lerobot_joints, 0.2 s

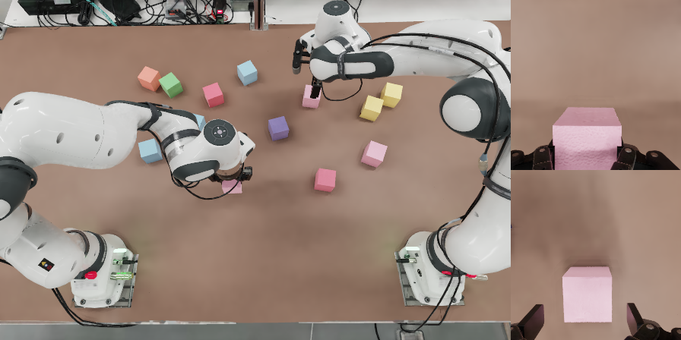R joints 18 36 13 -96 -10 131 -45, 596 -197 88, -1 0 -100, 99 -17 -1, 86. L joints -34 9 -27 -141 10 149 -71, 228 104 87, 0 0 -100, 3 -100 0, 54. Camera -93 18 1039, 35 1 -94, -1 -100 -1
{"right_j1.pos": 17.7, "right_j2.pos": 35.5, "right_j3.pos": 12.7, "right_j4.pos": -95.6, "right_j5.pos": -9.7, "right_j6.pos": 130.8, "right_j7.pos": -45.3, "right_grip.pos": 100, "left_j1.pos": -33.8, "left_j2.pos": 8.9, "left_j3.pos": -27.4, "left_j4.pos": -141.0, "left_j5.pos": 9.6, "left_j6.pos": 148.9, "left_j7.pos": -71.0, "left_grip.pos": 63}

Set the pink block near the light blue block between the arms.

{"right_j1.pos": 17.7, "right_j2.pos": 35.5, "right_j3.pos": 12.7, "right_j4.pos": -95.6, "right_j5.pos": -9.7, "right_j6.pos": 130.8, "right_j7.pos": -45.3, "right_grip.pos": 100, "left_j1.pos": -34.9, "left_j2.pos": 10.2, "left_j3.pos": -27.5, "left_j4.pos": -141.3, "left_j5.pos": 11.0, "left_j6.pos": 150.4, "left_j7.pos": -72.1, "left_grip.pos": 15}
